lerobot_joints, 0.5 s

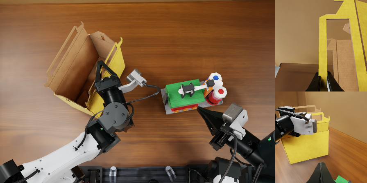R joints -16 22 46 -41 -59 -18, 163 -141 338, 69 70 -17, 72 -70 2, 0. L joints -49 72 34 44 -70 92, 311 123 297, 94 33 2, 4 -5 -100, 9. Camera 28 21 917, 31 0 -95, -1 -100 0
{"right_j1.pos": -16.0, "right_j2.pos": 22.4, "right_j3.pos": 45.5, "right_j4.pos": -40.8, "right_j5.pos": -59.4, "right_j6.pos": -17.5, "right_grip.pos": 0, "left_j1.pos": -49.5, "left_j2.pos": 72.2, "left_j3.pos": 34.0, "left_j4.pos": 44.1, "left_j5.pos": -70.4, "left_j6.pos": 92.4, "left_grip.pos": 10}

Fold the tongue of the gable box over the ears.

{"right_j1.pos": -16.0, "right_j2.pos": 22.4, "right_j3.pos": 45.5, "right_j4.pos": -40.8, "right_j5.pos": -59.4, "right_j6.pos": -17.5, "right_grip.pos": 0, "left_j1.pos": -50.3, "left_j2.pos": 73.0, "left_j3.pos": 32.3, "left_j4.pos": 45.5, "left_j5.pos": -71.4, "left_j6.pos": 94.2, "left_grip.pos": 0}
